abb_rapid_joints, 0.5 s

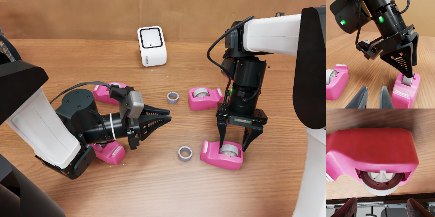R joints 8 119 86 -91 -10 17, 250 -184 75, -54 10 -84, -21 -98 2, 47. L joints -24 114 27 84 51 1, 291 -28 126, 26 -97 -1, -97 -26 2, 13. Camera -22 -31 545, 63 1 -78, 2 -100 0
T_ROB_R: MoveAbsJ [8.3,119.0,86.0,-91.1,-10.4,17.5], vmax, fine, tool0;
T_ROB_R: g_MoveTo 46.6;
T_ROB_L: MoveAbsJ [-24.2,114.2,26.8,84.3,50.5,1.1], vmax, fine, tool0;
T_ROB_L: g_MoveTo 13.4;

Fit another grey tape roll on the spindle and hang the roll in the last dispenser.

T_ROB_R: MoveAbsJ [8.4,116.3,87.8,-91.7,-10.1,17.3], vmax, fine, tool0;
T_ROB_R: g_MoveTo 46.3;
T_ROB_L: g_MoveTo 12.2;
